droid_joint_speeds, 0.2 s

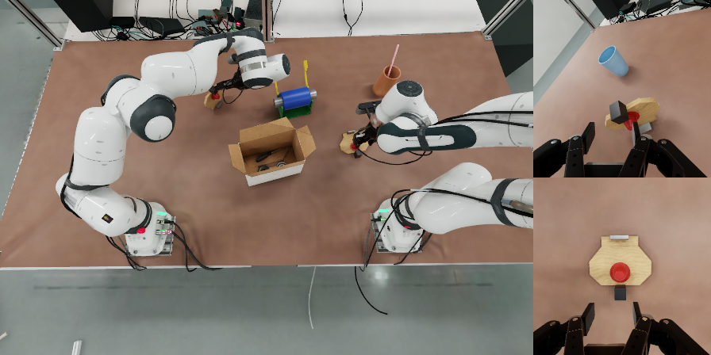R joints 40 -22 -20 -169 -11 147 22, 286 -394 109, -2 2 -100, 17 -99 -2, 56. L joints -37 46 -16 -77 52 83 -94, 551 213 156, 22 77 -60, 57 -60 -56, 56. Camera -151 9 1051, 30 1 -95, -1 -100 -1

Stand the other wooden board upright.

[0.03, 0.00, -0.04, 0.00, -0.04, 0.00, 0.03, 0.38, 0.00, 0.00, 0.00, 0.00, 0.00, 0.00, 0.00, 0.37]
